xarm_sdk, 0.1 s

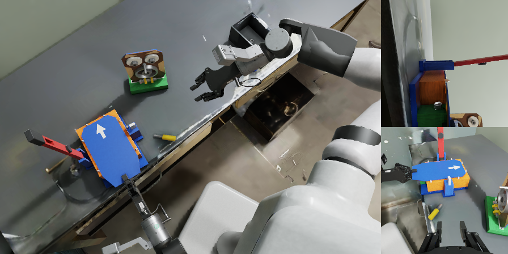R 358 -308 178, 55 67 -50, 77 -64 0, 29. L 432 -5 65, 88 -48 0, 0 0 100, 4. Camera 193 22 965, 16 -28 -95, -87 -49 0
right.set_servo_cartesian([357.7, -308.4, 177.6, -179.5, -60.2, 49.9])
right.set_gripper_position(354)
left.set_servo_cartesian([431.8, -5.1, 65.3, 90.0, -0.2, 61.5])
left.set_gripper_position(48)

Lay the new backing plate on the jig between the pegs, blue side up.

right.set_servo_cartesian([368.2, -285.2, 170.7, -181.7, -64.0, 51.5])
right.set_gripper_position(608)
left.set_servo_cartesian([431.9, -5.1, 65.4, 89.9, -0.2, 61.5])
left.set_gripper_position(366)
